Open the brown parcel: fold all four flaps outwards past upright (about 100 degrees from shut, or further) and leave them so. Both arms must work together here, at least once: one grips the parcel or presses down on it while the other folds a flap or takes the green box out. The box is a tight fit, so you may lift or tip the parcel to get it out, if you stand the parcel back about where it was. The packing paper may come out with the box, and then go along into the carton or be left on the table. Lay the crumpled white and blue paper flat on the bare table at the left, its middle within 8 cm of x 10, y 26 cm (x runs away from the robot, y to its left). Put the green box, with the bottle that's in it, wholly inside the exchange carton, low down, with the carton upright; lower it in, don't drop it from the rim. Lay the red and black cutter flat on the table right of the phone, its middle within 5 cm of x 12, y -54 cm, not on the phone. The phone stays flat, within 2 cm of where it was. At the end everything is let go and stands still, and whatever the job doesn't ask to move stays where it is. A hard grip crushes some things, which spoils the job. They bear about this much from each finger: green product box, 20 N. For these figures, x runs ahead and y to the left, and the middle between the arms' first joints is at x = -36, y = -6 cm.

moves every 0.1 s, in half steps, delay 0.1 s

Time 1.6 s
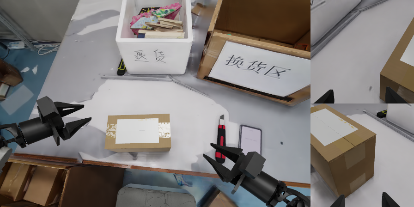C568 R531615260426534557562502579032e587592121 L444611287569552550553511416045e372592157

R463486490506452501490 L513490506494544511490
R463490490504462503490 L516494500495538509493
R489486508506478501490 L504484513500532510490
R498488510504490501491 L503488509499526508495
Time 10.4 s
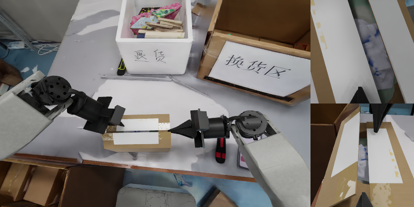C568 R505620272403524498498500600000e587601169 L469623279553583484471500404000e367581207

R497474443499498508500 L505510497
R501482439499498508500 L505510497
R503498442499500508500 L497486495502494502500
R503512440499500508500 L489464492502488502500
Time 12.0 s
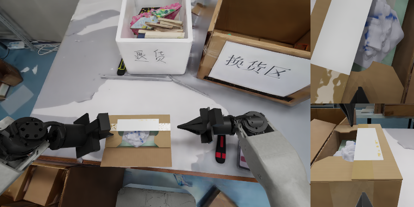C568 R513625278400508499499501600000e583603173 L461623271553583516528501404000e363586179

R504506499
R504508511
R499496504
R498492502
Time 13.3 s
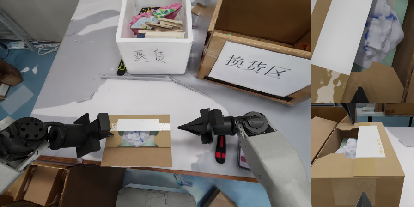C568 R512626278400508499499501600000e583603173 L461624271553583517529501404000e363586179

R461504504 L498512500
R484502502 L498512500
R492506497 L500512498
R493496495 L500510498
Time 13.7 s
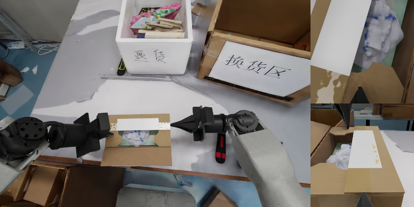C568 R507626280400507499499500600000e579604174 L461624272553583517528501404000e363586179

R491488495 L500510498
R491482495 L498512498
R488476496 L500512498
R488472498 L500512498
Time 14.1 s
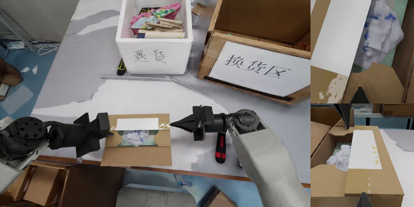C568 R507624280400509499499500600000e580604174 L461624272553583517528501404000e363586179

R488476500e510496504 L500510498
R488476502e507496507 L500512498
R488480502 L500510498
R487476508 L500510498
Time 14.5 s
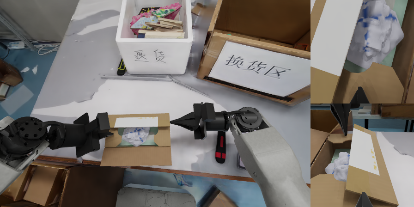C568 R507621281400509500500501600000e581603175 L461624272553583517529501404000e363586179

R487476508 L500512498
R499478508 L500512498
R509482505 L501510496
R516498486501498494500 L500512498
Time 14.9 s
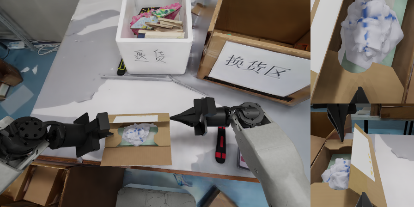C568 R507618283400508500500500600000e581603177 L461624272553583517529501404000e363586179

R523514469500498484500 L500512498
R517522458499500478500 L500510498
R514536452498500475500 L498512498
R505526466496500485500 L498512498
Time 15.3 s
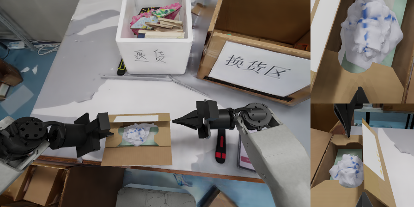C568 R509617279401517499499499600000e586601174 L461624272553583517528501404000e363586179

R502512484 L498512498
R502506498 L499512496
R502504500 L498512498
L498512498
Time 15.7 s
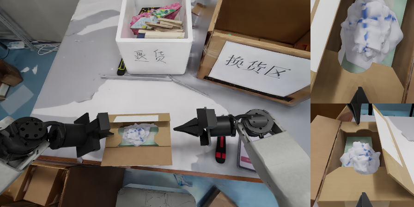C568 R510620275402522498499500600000e588600171 L461624272553583517528501404000e363586179

L499512496
L498510498
L498512498
L498512498
L498512498
L498510498
L498512498
L498512498
R487502508500498500500 L498512498
R472506514 L498512498
R464496521 L498510498
R464482523 L498510498
R480472535503498496500 L498512498
R493466545503498492500 L498512498
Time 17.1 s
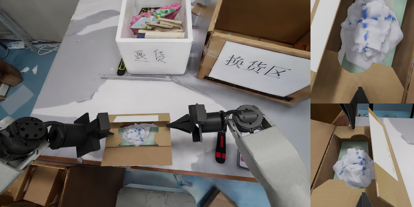C568 R504620277402522498498501600000e585601174 L461624272553583517528501404000e363586179

R499466557502500486500 L498510498
R501470559503500480500 L498512498
R497488558504498476500 L498512498
R499502559502498476500 L498510498
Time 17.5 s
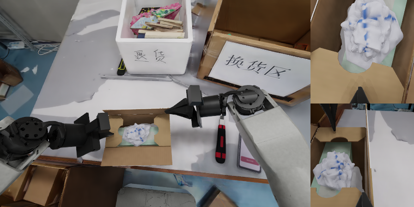C568 R503615287405531498498501600000e585600184 L461624272553583517528501404000e363586179

R502514555501500478500 L491484493
R501518547501500480500 L483458489
R491502519512492488514 L453432491500506502500
R484484498521484493508 L427414503504512503500
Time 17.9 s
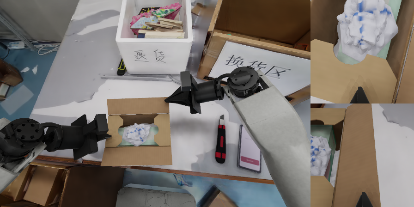C568 R504618298411546498497499600001e585596195 L459621269552584515529499404000e361583179

R475466478535472493517 L396434518505518505500
R467458467546462489510 L381464522503522507500
R459456467552458490521 L376486517499524508500
R460464474554460492515 L376490517499524508500
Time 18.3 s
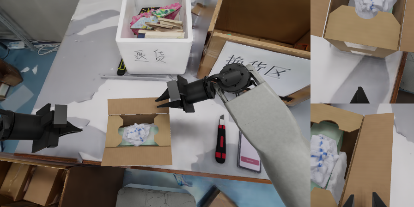C568 R496613293415552493477475594019e586595198 L439611272552585509517500402000e347568180

R452480470556462494523 L402484517501520504500
R445494463553462496516 L425484515501514504500
R439500460553462498523 L465488505502508500500
R437504464555462500515 L494492499
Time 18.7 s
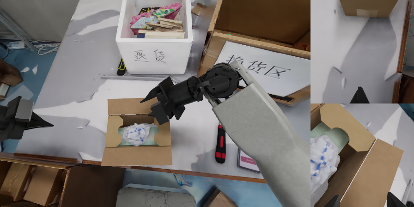C568 R487610287419559492453445569046e586594200 L420610275549587503507500400000e339555180

R437502464555464500523 L508494499
R435502462553464500516 L510490502
R431504459551462500522 L510490504
R433506461551464500515 L508490503
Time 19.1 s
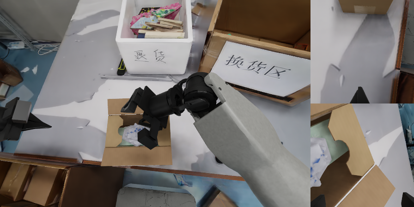C568 R476611282422562495439426530072e584596199 L419610275549587503506499400000e338554180

R450502470538472500515 L508492501
R462502474526480500508e512488514 L506494501
R480502487514490500505e522482518 L502496502
R502500500507496497500
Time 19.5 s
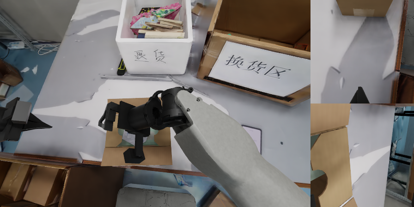C568 R464612274421562495438421500088e580597198 L420609274549587503505500400000e338554180

R518492517
R507498505
hold
R500504498
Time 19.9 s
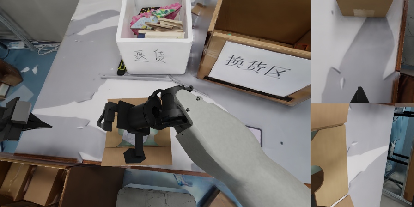C568 R465610276422562497438422498089e582596200 L420609274550587503505500400000e338554180

hold
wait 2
R496514499
R492528501
R488538498e510490512
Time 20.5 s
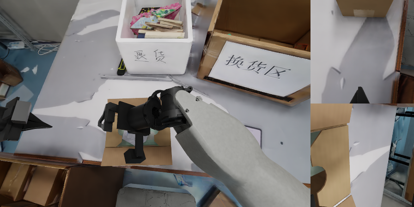C568 R466612276423563498437423498089e582596200 L420609274550587503505500400000e338554180

R485544494e518484517
R478528499
R479506517
R472496514e493488531
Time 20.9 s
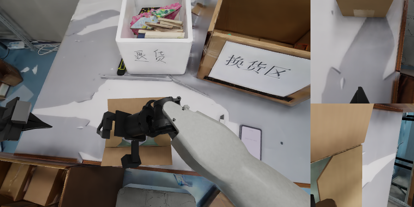C568 R462620274423564496436423498089e583595202 L420609274550587503505500400000e338554180

R465494503e497484534
R477474503
R494456513
R491452509
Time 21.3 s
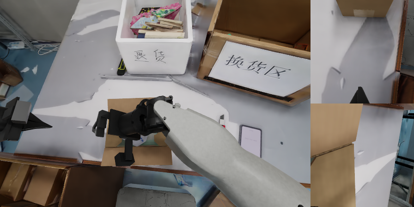C568 R458619274423564496436423499089e582593206 L420609274550587503505500400000e338554180

R481456503e507478533
R469464501e498480536
R463468504
R458482508
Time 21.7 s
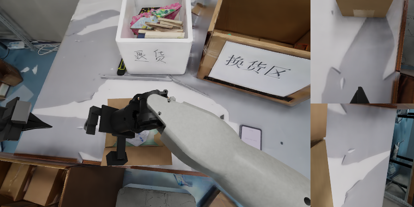C568 R454613275424564497436423499089e582590211 L420609274550587503505500400000e338554180

R449498500
R452516495
R464524498
R498490502e508488513
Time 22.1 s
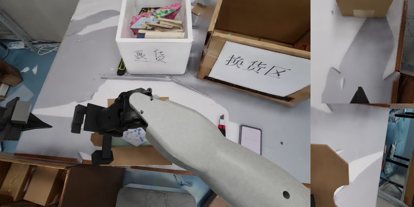C568 R446612275423564497436423497089e577591214 L420609274550587503505500400000e338554180

R526452500e534476515
R580434506501502494500
R624432523506508485500
R653464520506512475500 L526498500508512501514
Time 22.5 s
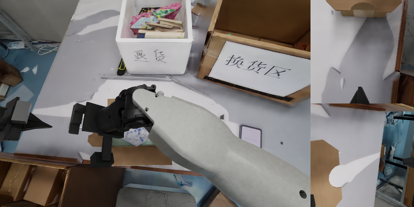C568 R452605274424565496435424499089e582587215 L420609274550587503505500400000e339554180

R662488513505512470500 L555496500514524500509
R665498509503512470500 L585490501523538497518
R606498506501510480500 L570486505519530497511
R613496505503510480500 L578484508523534497508
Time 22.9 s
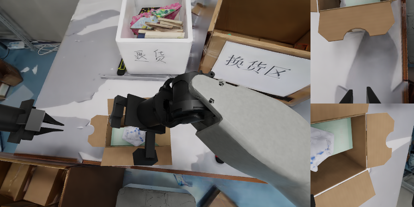C568 R481602276437578503422437502089e601577212 L431609274551586503488510401015e341558184

R570492505502506488500 L554488506518526501500
R593496498503506482500 L582488505525536498515
R629506502504510472500 L607486502531548497515
R653526495503514466495e574454439 L627486503538558492523
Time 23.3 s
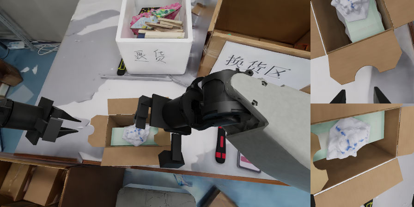C568 R493601276444583506417444504089e610572208 L442608275551586504470522407025e345563188

R651538489503516466495e567460431 L630480508540558488516
R628558471503514468490 L616484512542554488524
R615578453501512468493 L610486511543552486516
R610580454501514468490 L606490508541554484523
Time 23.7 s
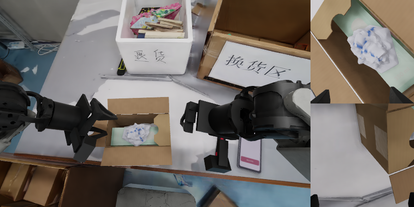C568 R526610274469594515406468513080e624562195 L469606275559581505437550441057e358575199

R614576457501514468492 L602494508541552484516
R614574459501514468490 L600506507539548482520
R616574459501514466492 L597518503536544477512
R590560465502510474492 L574536495523532479509
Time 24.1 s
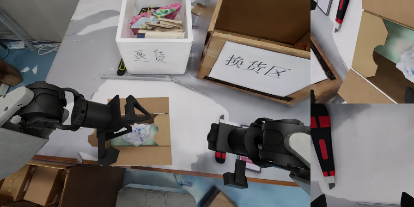C568 R546624267492598519403488520066e630558185 L489606276570571504430570483083e367583204

R569548470501508480495 L552544492515520482500
R539526484500504490500e503500478 L524532492505508491500
R515510496e500506488 L505520493
L498508498
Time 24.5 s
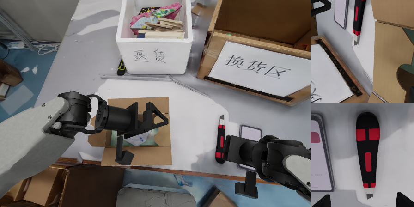C568 R558631262505598519403500525060e633556179 L498612275578563501437578499088e374588203

hold
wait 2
R500520512
R501540522500496500500
R494572538500492500500
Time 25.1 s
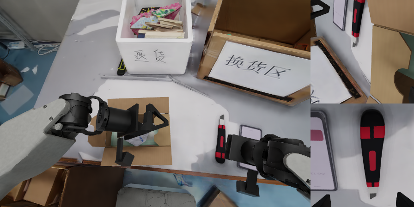C568 R560633263506598519403501525060e632557179 L498612275578563501437578499088e374588203

R487590545500490502500
R488586537500494502500
R490570525
R494552511
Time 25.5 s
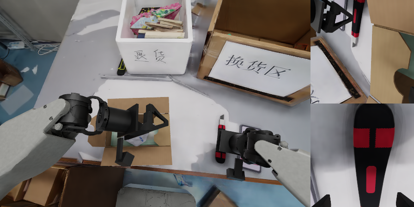C568 R559650270505598519402501520060e626565182 L498612275578563501437578499088e374588203

R493542503
R496524499500498500495
R496512497498498500495
R496502499500500502490
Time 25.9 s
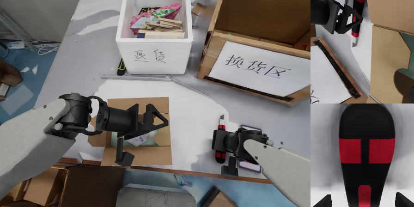C568 R558656272505598520402501519056e624568183 L498612275578563501437578499088e374588203

R498500500500500502490
R496500497500500502490
R496500499500500502490
R498500500500500502490
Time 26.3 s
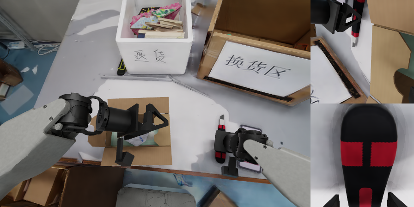C568 R558656271505598519402501519042e624568183 L498612275578563501437578499088e374588203

R498500500500500500490
R498500500500500500490
R500500500500500500490
R500500500500500500490
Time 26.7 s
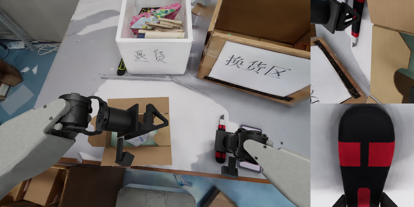C568 R558656271504598519402500518031e624568183 L498612275578563501437578499088e374588203

R500500500500500500495
R500500500500500500495
R508474499500500500495
R514446500500500500505
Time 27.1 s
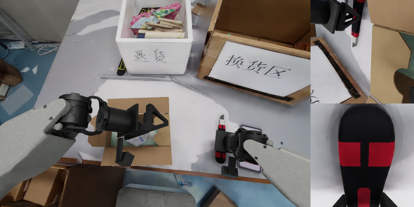C568 R558656271504598519402500519031e624568183 L498612275578563501437578499088e374588203

R530436503
R551438510
R539462510
R519484505e505494491
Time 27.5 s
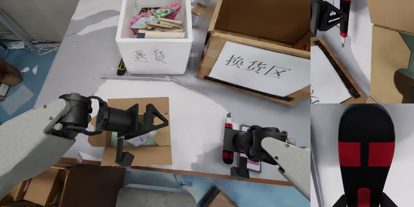C568 R563647271503598519402500519031e628563182 L498612275578563501437578499088e374588203

R502496502e497506495
R490502498
R493504495
hold
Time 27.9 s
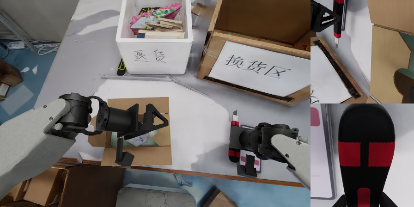C568 R566645272505598519402501520031e629561181 L498612275578563501437578499088e374588203

hold
hold
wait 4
R533500499 L510522504
R565500496 L521546507500496500500
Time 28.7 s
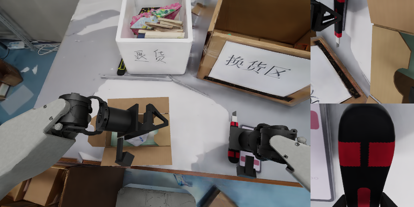C568 R565645272504598519402500519031e630561180 L498612275577563501437578499088e375589203

R606500492 L532542505
R651498489499504494500 L543520495e522510512
R664498487499504494500 L542502492e517504519
R658498486 L534494503
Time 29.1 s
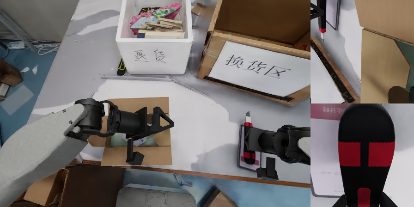C568 R582645271502598520402498518031e635552175 L503620275577564502436577497088e378591203

R652500485 L519476511
R650500485 L510466504
R629526488 L512460500
R605554490 L518458501
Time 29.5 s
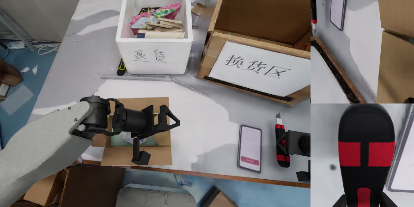C568 R609645268502598520402499518031e641541169 L507616276577564502436577497088e381591207

R560564491 L528466504e510496524
R510564489 L538470502e520500525
R484536496499500504523 L544484501
R494514501502500502523 L549494497
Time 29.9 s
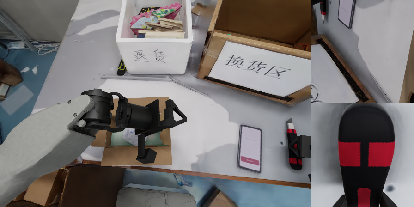C568 R621656266505598518402502519033e641542168 L511610277577564503436577497088e383591210

R504500503502500500517 L547510495
R510498502 L541522498
R508478501 L504492499
R506460501 L472456498
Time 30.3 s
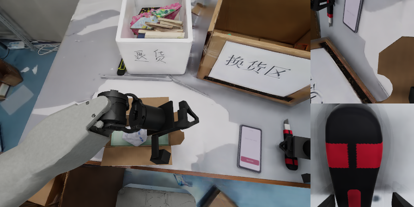C568 R618657266503598518402500517052e640543168 L519612276577564502436577497088e388593212

R508428501 L434456498501500520500
R507406505 L406480508501500543500
R508416503 L408506506502500553500
R510436504 L423520502502500553500
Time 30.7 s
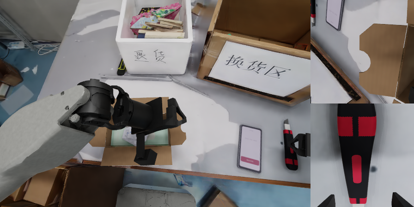C568 R618644267503598519402500518052e643536166 L506607276564577502423564497088e383588216

R506470499 L430528497500500555500
R503492494 L434528496498502552500
R499502496 L433526502498502552500
R499504496 L434522506500500553500
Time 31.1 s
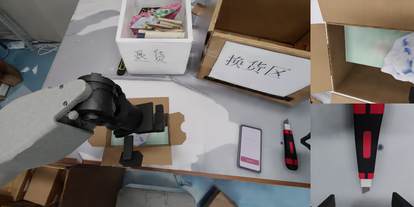C568 R621637268505598520402501519052e644530165 L492613275533594501406533497088e381582223

R499504496 L444520506499500544500e496456552
R499504496 L463516502499500532500e492450553
L476504508501500518500e490462537
L481492519505498509500
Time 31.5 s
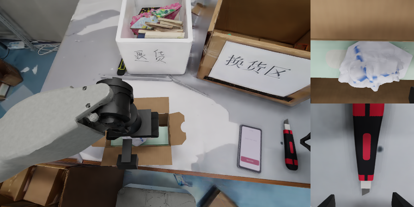C568 R621637267505598520402501519052e644530165 L483618273504600499400504498088e382577231

L494494511
L496502499
L499504496
L496504497
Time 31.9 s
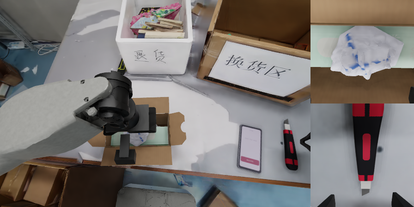C568 R621637267505598520402501519052e644531165 L480617276500600501400500497088e381574233

L498504498
L498504498
hold
hold
hold
